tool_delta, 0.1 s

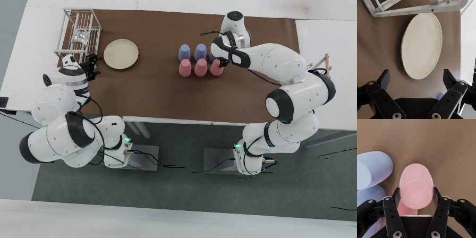R 242 1053 682, -1 100 -3, 30 -2 -96, 61. L -454 1043 654, 38 65 65, 32 -76 57, 87. Camera 1168, 0 95 30, 100 0 0

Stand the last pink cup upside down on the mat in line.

R502497510500504500460 L500500500500500500501
